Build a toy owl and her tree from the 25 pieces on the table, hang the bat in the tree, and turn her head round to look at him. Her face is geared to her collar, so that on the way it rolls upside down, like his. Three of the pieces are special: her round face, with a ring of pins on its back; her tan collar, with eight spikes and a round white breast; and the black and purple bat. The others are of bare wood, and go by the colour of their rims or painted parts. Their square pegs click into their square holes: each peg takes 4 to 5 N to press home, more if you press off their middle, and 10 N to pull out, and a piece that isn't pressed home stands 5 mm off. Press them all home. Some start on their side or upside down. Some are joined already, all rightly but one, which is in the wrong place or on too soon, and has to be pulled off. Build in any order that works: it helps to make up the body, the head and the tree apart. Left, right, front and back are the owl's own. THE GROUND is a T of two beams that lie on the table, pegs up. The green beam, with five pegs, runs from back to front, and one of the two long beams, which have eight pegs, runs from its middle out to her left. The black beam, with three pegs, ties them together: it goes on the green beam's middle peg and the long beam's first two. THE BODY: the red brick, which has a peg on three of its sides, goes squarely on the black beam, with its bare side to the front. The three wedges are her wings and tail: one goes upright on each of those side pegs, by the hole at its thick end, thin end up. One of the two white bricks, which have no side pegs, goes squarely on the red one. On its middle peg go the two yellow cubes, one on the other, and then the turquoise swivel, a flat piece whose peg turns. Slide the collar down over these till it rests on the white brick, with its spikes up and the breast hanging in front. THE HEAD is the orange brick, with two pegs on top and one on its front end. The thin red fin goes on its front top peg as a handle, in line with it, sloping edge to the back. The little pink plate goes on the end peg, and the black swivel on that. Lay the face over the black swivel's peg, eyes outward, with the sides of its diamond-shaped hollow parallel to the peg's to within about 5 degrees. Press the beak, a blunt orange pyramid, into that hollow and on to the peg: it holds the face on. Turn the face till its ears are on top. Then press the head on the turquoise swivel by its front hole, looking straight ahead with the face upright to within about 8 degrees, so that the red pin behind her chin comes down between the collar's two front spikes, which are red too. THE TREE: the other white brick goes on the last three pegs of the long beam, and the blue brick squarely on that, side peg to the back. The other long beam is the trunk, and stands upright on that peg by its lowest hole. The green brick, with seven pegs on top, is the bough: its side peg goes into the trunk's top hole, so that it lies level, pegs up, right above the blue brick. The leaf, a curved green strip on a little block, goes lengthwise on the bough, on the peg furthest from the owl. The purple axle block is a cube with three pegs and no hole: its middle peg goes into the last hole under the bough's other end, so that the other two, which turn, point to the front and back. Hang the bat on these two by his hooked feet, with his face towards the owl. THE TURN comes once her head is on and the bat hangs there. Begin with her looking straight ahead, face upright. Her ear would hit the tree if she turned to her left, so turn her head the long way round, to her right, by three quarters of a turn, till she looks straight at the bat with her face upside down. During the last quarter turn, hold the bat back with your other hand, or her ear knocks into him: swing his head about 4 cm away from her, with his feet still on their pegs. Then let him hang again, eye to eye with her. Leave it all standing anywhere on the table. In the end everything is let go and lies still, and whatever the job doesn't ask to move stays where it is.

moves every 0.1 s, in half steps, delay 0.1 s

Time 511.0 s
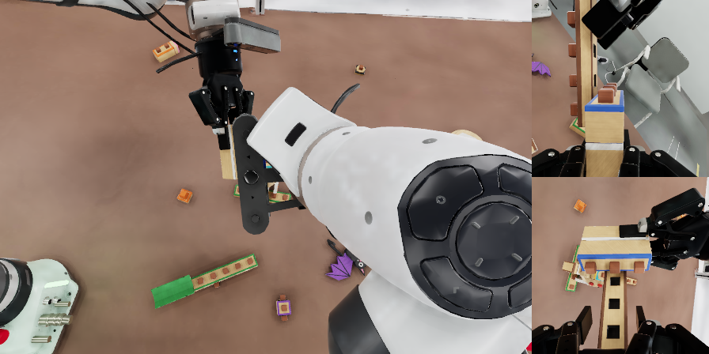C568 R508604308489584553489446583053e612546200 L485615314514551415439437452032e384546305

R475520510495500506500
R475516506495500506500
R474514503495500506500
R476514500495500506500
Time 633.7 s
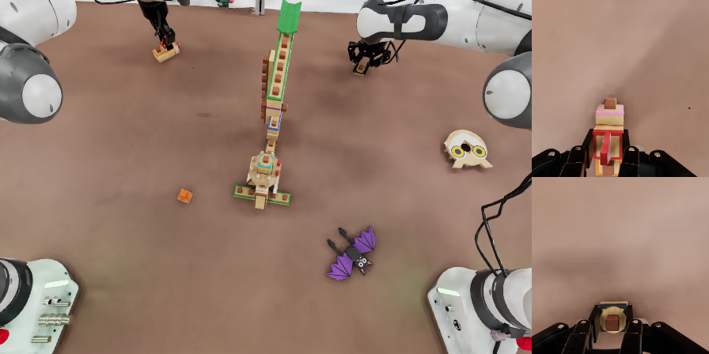C568 R584696433500600500596500473031e608581325 L420687447500600501562501422031e387598334

R503500495498500499469 L495562482495500502490
R503500495498500499469 L495562482495500502490
R502500496 L495562482495500502490
L495562482495500502490
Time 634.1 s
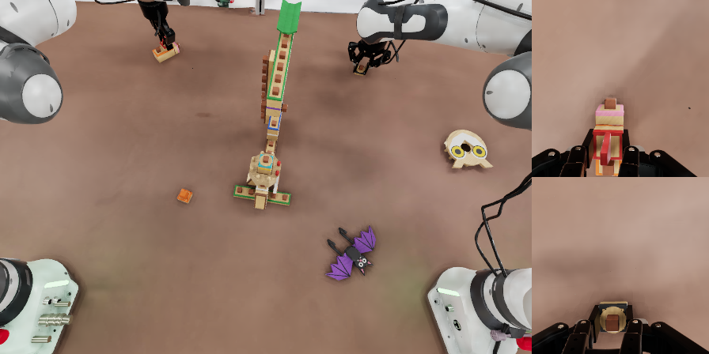C568 R584696432500600500596500473031e608581325 L420687447500600501562501422031e387598334

L495562482495500502490
L495562482495500502490
L495562482495500502490
L495562482495500502490
L495562482495500502490
L495562482495500502490
L495562482495500502490
L495562482495500502490
L495562482495500502490
L495562482495500502490
L497544488
L499526493497500501490
L500514496e500504500
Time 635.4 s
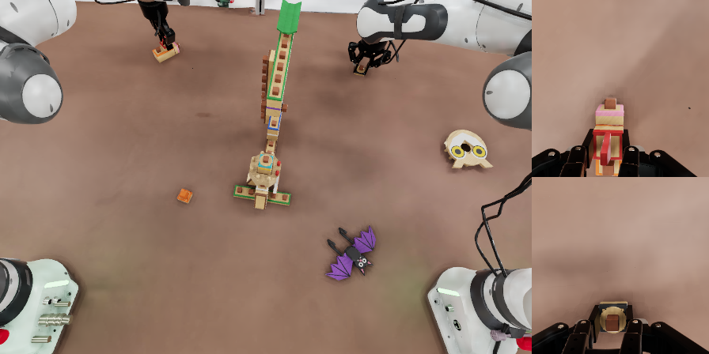C568 R584696432500600500596500473031e608581325 L420687447499600501562501422031e387598334

L500502500500500500490
R500496500 L500498500e500496500
R501490498 L500494500
R500478500 L501480498
R500466500 L501468498
R498444499 L503452495498504499490
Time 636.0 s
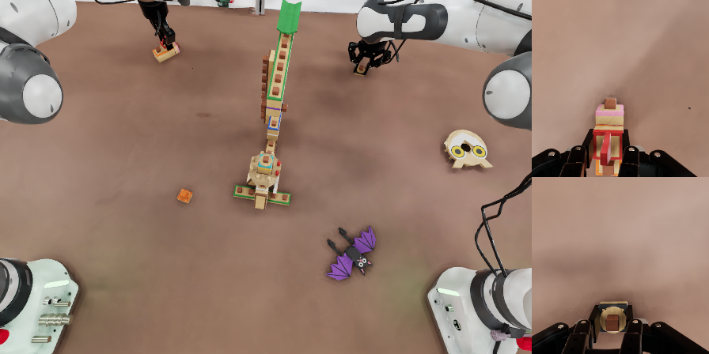C568 R584696432500600499596500473031e608580325 L420687448500600501562501422031e387598334

R494426499502498501490 L502434490497506496490
R486400498502490501490 L512416475492518489490
R478382496504484500490 L520404457489532481490
R467360495504476500490 L536398428481552469490
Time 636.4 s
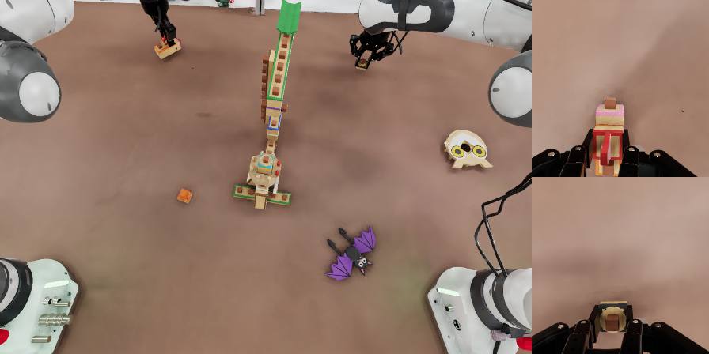C568 R583688433500600500597500475031e608577323 L422682448503600502560500420031e386596333

R459344494507470499490 L550396404478564458490
R455334492507466499490 L561396385478574448490
R452330493508464497490 L565396376481578442490
R451332492508460497490 L568398370487578439490
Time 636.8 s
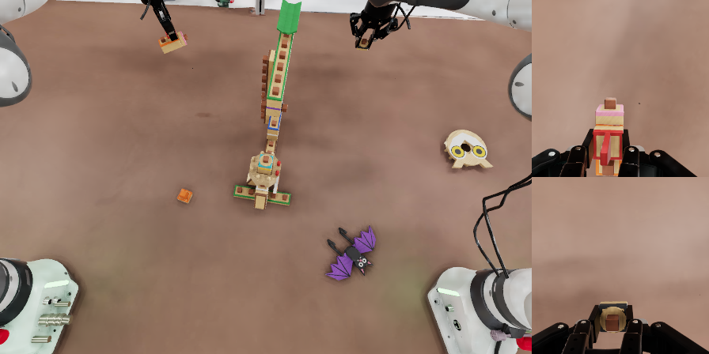C568 R576666433499600503599501489031e607568319 L430671441521598492533486407031e381587333

R445338494511456496490 L567400368490578436490
R435346496513450495490 L568400366497576432490
R427352496513444495490 L567402368500574429490
R415360493516436494490 L567402368506570426490
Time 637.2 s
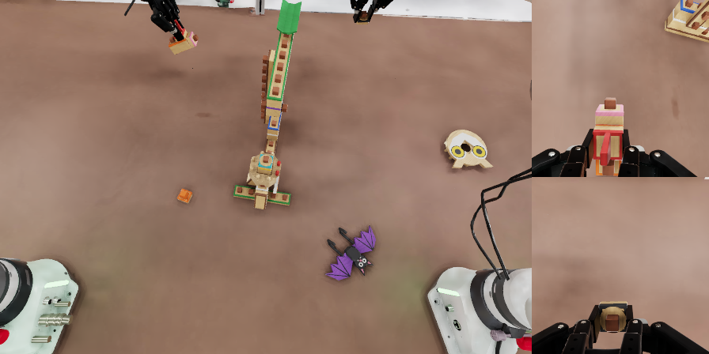C568 R566642432499600507599501512031e605561314 L442659428545587478491480402031e373577331

R407366491517432492490 L566404370512566424490
R400372488519426491490 L561406374515558425490
R394376485520424490490 L558410377516554428490
R388382480520420490490 L548418390515542441490
